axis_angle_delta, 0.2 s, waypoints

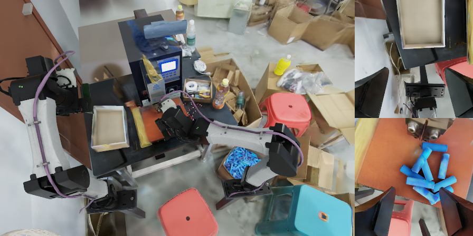R 265 17 168, 71 38 -59, 52 -85 8, 68. L 276 353 317, 50 3 -87, 2 -100 -2, 87. Camera -150 12 887, 53 -4 -85, -10 -100 -2

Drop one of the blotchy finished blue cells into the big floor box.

right position: 0.0 -0.1 0.0; rotation: 0.00 -0.08 -1.00 0.3; gripper: 6.8
